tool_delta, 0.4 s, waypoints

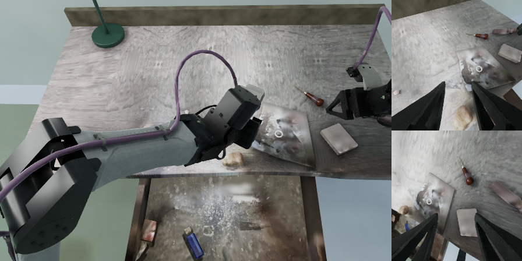R 338 574 387, -36 86 36, 93 29 23, 62. L 95 573 360, 44 66 61, 83 -4 -55, 45. Camera 672, -4 86 50, 100 5 0

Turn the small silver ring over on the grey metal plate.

R505487497513510514499 L512542536501498500501
